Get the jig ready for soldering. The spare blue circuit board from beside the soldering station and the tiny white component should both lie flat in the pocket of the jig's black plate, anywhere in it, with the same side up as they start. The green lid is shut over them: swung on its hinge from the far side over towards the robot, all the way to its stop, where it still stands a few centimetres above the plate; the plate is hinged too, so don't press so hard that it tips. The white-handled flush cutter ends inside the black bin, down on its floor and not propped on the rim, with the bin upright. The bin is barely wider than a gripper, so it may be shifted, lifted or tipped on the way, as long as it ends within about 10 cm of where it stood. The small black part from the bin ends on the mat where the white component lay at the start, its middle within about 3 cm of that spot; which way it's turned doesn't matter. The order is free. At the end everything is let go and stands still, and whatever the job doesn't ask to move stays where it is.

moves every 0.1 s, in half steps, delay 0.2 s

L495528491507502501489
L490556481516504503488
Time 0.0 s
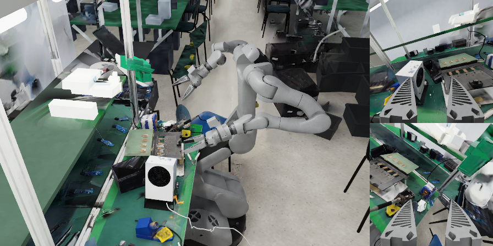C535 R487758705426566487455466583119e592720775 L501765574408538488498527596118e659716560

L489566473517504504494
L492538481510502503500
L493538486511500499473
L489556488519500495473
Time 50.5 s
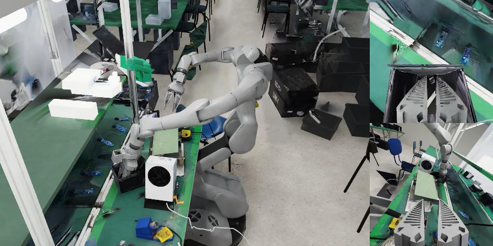C535 R477764665474555421406467508046e576731771 L417813561466594493454490588026e518691563

L497502500
L496500502
hold
hold
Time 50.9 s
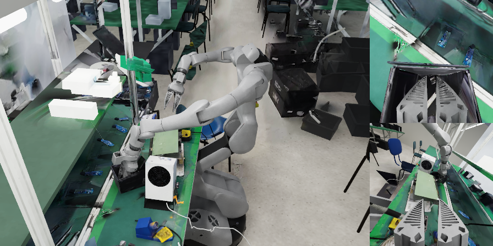C535 R477764665474555421406467508046e576731771 L417815560466594492451489586026e518692563

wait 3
L499504502
L497508503502498501500
L498510506
L498510506
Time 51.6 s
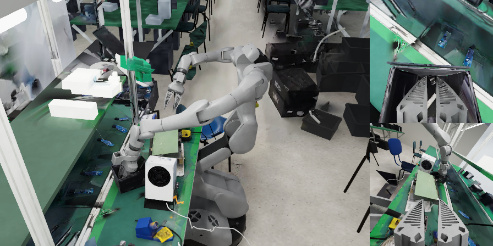C535 R477764665474555421406467508046e576731771 L416815560466594492450489586026e518692564

L498506506
L499504502
L500504500
L502504501
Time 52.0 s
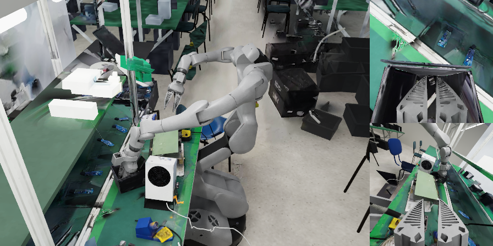C535 R477764665474555421406467508046e576731771 L416817561466594492449488585026e518694565

L502506501
L502506501
L502504501
L501504498
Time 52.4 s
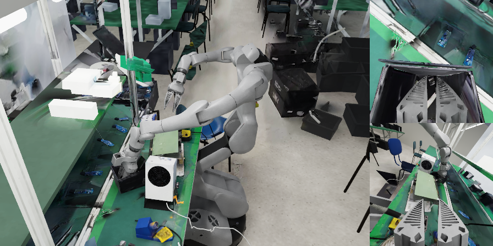C535 R477764665474555421406467508046e576731771 L416817561465594493449488585026e517694565

L501506498
L500500500
hold
L501500498
L503498500
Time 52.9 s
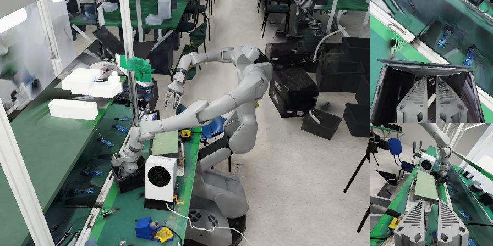C535 R477764665474555421406467508046e576731771 L416817561466594493449488585026e517694565

L503496500
L503496500
hold
L498498499
L495498496
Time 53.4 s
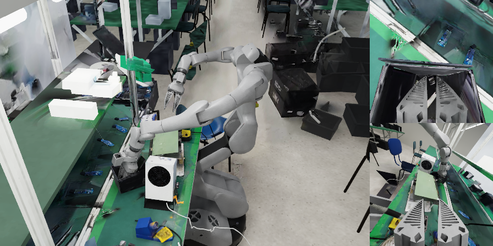C535 R477764665474555421406467508046e576731771 L416817561466594493449488585026e518694565

L495498496
L495500496501500498500
hold
hold
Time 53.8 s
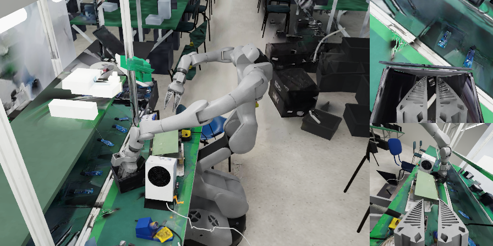C535 R477764665474555421406467508046e576731771 L415817561466594493449488585026e517694566

L504502501
L503502500
L501502498498500499474
L501502498498500499474
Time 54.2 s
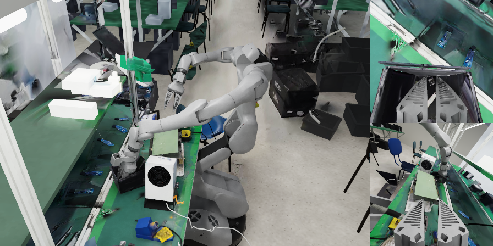C535 R477764665474555421406467508046e576731771 L415817561466594493449487585026e516694568

L503502500500500500488
L503502503500500500492
L503502503500500500492
L503502503498500499492
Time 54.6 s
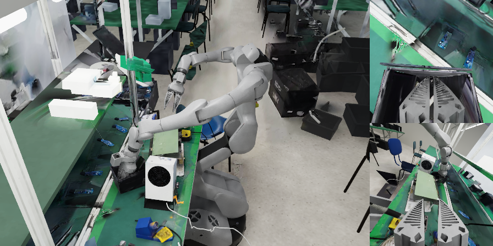C535 R477764665474555421406467508046e576731771 L415816560466594493448488585008e516694568

hold
hold
hold
hold
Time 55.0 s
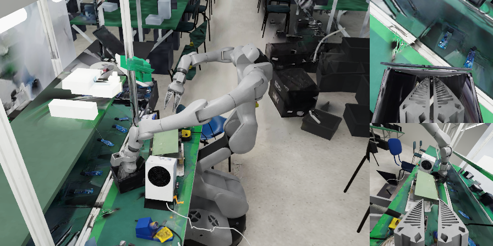C535 R477764665474555421406467508046e576731771 L415816560466594492448488585007e516694567

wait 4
L505492504
L509482505
L509474505
L503468500
L503468500
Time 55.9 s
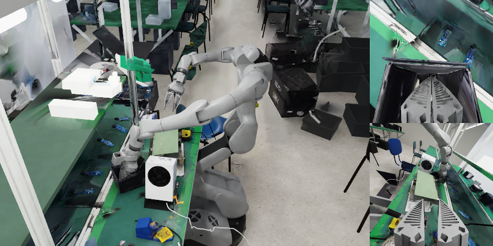C535 R477764665474555421406467508046e576731771 L417816561467594492449489585000e518693565

L504468501
L501476498
L497486497
L496492499
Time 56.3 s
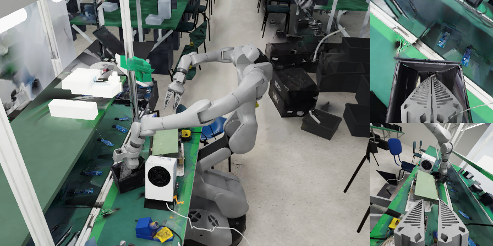C535 R477764665474555421406467508046e576731771 L419811562467594492449489585000e520690559

L494494501
L494494501
L497496500
hold
hold
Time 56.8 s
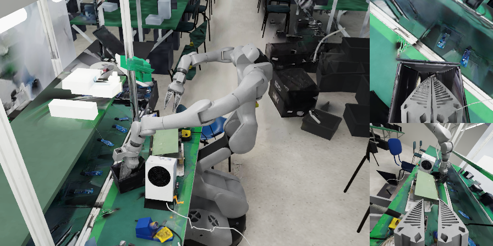C535 R477764665474555421406467508046e576731771 L418810561467594492449489585000e520689559

hold
L498504499500500500521
L496508499500500500521
L496514499500502500536
L502518501498502499524
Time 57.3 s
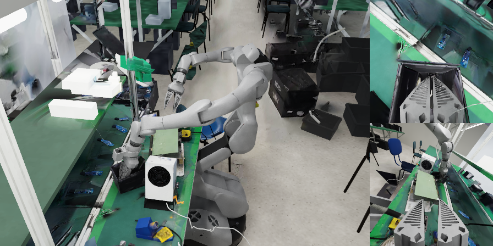C535 R477764665474555421406467508046e576731771 L417809561466594492448489585011e520689559

L503518500498502499513
L501516498496500499513
L503518497493500499512
L501518496493500499507
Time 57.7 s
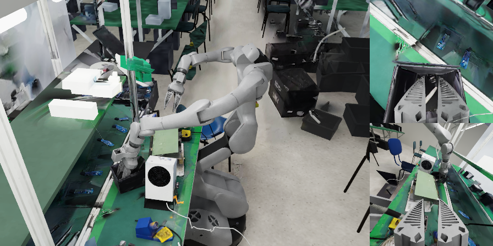C535 R477764665474555421406467508046e576731771 L416811561466594492448488585041e519690561

L501514498
L503510500
L504508498
L504506498
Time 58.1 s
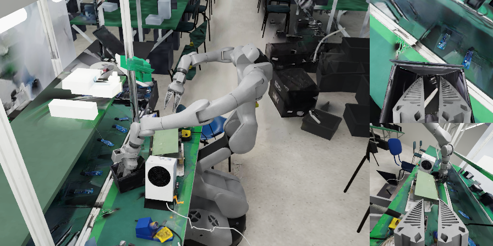C535 R477764665474555421406467508046e576731771 L416813561466593489448491585049e518691563

L504506498
L504506498
L503506500
hold
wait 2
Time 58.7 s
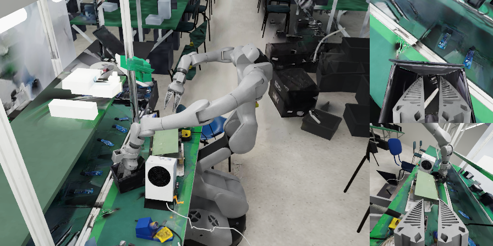C535 R477764665474555421406467508046e576731771 L416814561466593488448492585049e518692563

hold
L499504502
L498508499
L498512499497500500500
L498512499
L500508500
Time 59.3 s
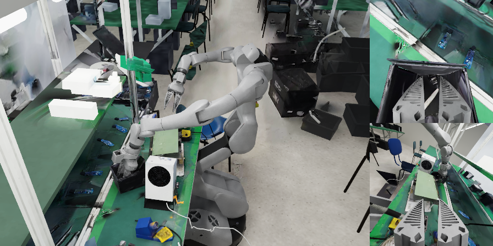C535 R477764665474555421406467508046e576731771 L416815561466593488448492585049e518692564

L501504498
L500504500
L500504500
L498504499
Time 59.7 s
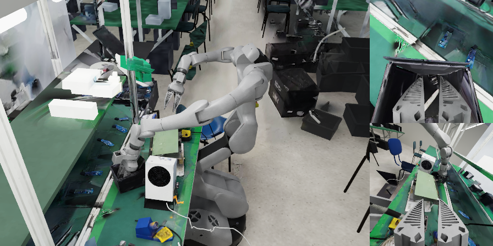C535 R477764665474555421406467508046e576731771 L416816561466593487448493585049e517693565

L498504499
hold
L500504500
L500504500
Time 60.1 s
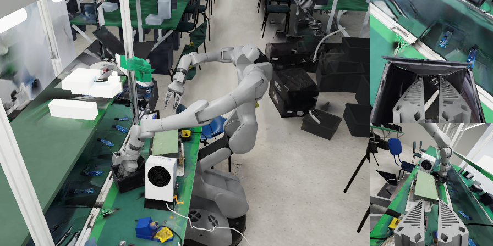C535 R477764665474555421406467508047e576731771 L416817561466593487448493585049e517694565

L500500500
L500500500
hold
hold
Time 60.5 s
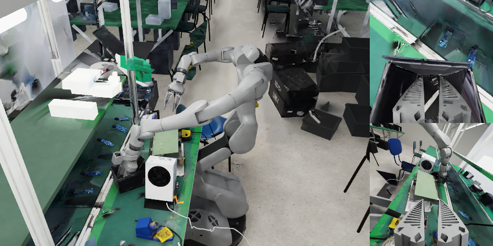C535 R477764665474555421406467508047e576731771 L416817561466593487448492585049e517694566

hold
L501500498
L503502497497498500500
L504502495496498499494
L505502494496498499494
L504502493497498497490
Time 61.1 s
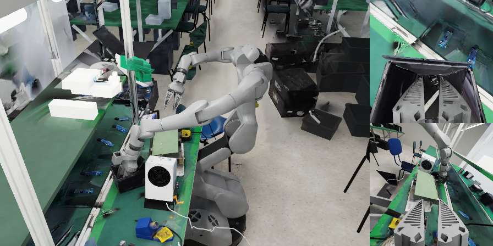C535 R477764665474555421406467508047e576731771 L416817560466593486448493585048e517694566

L504502493498498499494
L505502494496498499491
L505502494496496499494
L506502492497496497491
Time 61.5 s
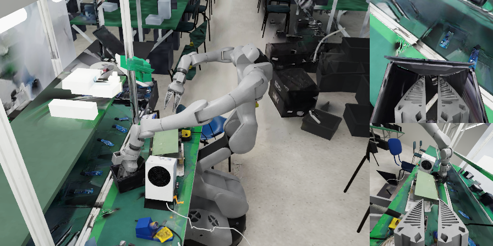C535 R477764665474555421406467508047e576731771 L416817560466593484447495585036e517694567

L506504492497498497494
L506504492
L507504495
L507504495
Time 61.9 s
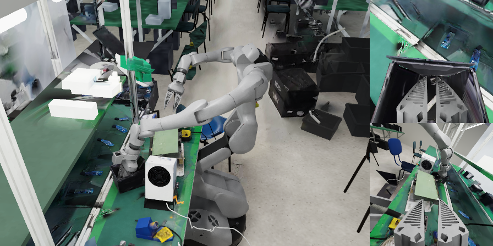C535 R477764665474555421406467508047e576731771 L416817559467593482446497584026e517694567

L507504495
L507504495
L507504495
L505504497
L505504497
L505500497
L503498500
L503498500498498499514
L504500498498498499514
L502500501500500500509
L499500504
